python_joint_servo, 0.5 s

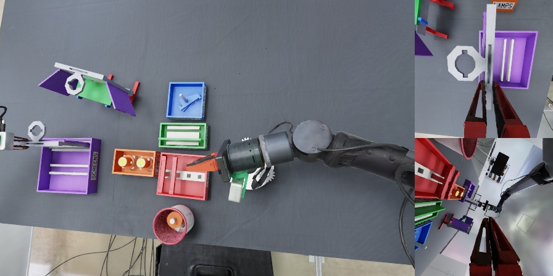R joints 13 125 -62 68 -36 145, 305 -89 209, -21 97 -13, -41 4 91, 0. L joints -32 103 -66 -4 71 55, 362 410 154, 4 -26 -96, -100 1 -4, 12. Camera 297 -210 676, 13 19 -97, 1 -98 -19
right.servo_j([0.226, 2.175, -1.076, 1.186, -0.627, 2.530])
right.gripper.move(0.000)
left.servo_j([-0.561, 1.801, -1.159, -0.073, 1.235, 0.962])
left.gripper.move(0.012)

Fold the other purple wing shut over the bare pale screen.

left.servo_j([-0.554, 1.838, -1.208, -0.097, 1.262, 0.977])
left.gripper.move(0.000)
